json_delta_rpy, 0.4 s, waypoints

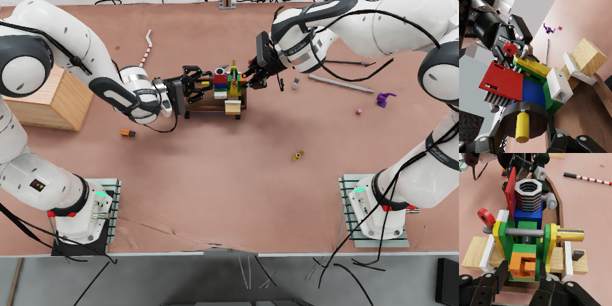R 411 -60 164, 0 70 -71, 100 -2 -1, 43. L 417 72 161, 39 -90 -21, -50 -1 -86, 56. Camera -225 8 1027, 37 -1 -93, -2 -100 0

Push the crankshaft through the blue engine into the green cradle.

{"right": {"position": {"x": 0.7, "y": 2.3, "z": 7.2}, "rotation": {"roll": 0.8, "pitch": -0.4, "yaw": 0.1}, "grip": 0.49}, "left": {"position": {"x": 0.8, "y": 2.0, "z": -1.1}, "rotation": {"roll": 0.0, "pitch": 0.0, "yaw": 0.1}, "grip": 0.18}}
